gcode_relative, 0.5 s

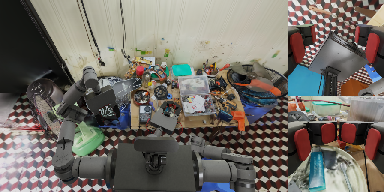R 579 -182 73, 88 -42 -24, -43 -90 0, 2. L 377 304 173, -16 -10 -98, 51 -86 0, 106. Camera -133 34 1333, 52 2 -85, 3 -100 -1

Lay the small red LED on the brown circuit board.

T1 G91 G1 X-1.1 Y-3.7 Z-0.9 A-0.1 B0.0 C-0.3 S0.0
